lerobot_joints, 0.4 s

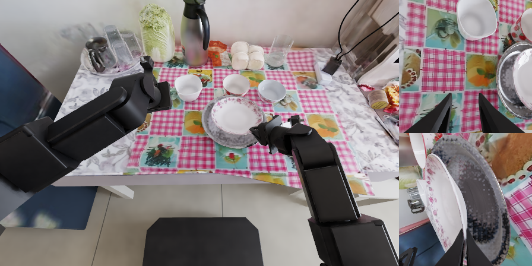R joints -2 12 7 -105 -79 -50 41, 520 -158 87, 60 48 -64, -54 -36 -76, 3. L joints 36 -30 -56 107 58 59 -58, 570 127 163, 47 -23 -85, 0 -97 26, 34. Torso joints 40. Base. Camera 218 25 591, 50 -1 -87, 0 -100 1
{"right_j1.pos": -1.7, "right_j2.pos": 11.9, "right_j3.pos": 7.1, "right_j4.pos": -104.9, "right_j5.pos": -78.5, "right_j6.pos": -50.0, "right_j7.pos": 41.1, "right_grip.pos": 3, "left_j1.pos": 36.4, "left_j2.pos": -30.4, "left_j3.pos": -56.5, "left_j4.pos": 106.8, "left_j5.pos": 58.2, "left_j6.pos": 58.9, "left_j7.pos": -58.0, "left_grip.pos": 34, "t1.pos": 40.0, "forward.pos": 0.0, "left.pos": 0.0, "turn_left.pos": 0.0}

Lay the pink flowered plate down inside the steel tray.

{"right_j1.pos": -1.7, "right_j2.pos": 11.5, "right_j3.pos": 7.1, "right_j4.pos": -103.1, "right_j5.pos": -78.5, "right_j6.pos": -48.4, "right_j7.pos": 40.6, "right_grip.pos": 0, "left_j1.pos": 36.4, "left_j2.pos": -30.4, "left_j3.pos": -56.5, "left_j4.pos": 106.8, "left_j5.pos": 58.2, "left_j6.pos": 58.9, "left_j7.pos": -58.0, "left_grip.pos": 34, "t1.pos": 40.0, "forward.pos": -0.1, "left.pos": 0.0, "turn_left.pos": 0.0}
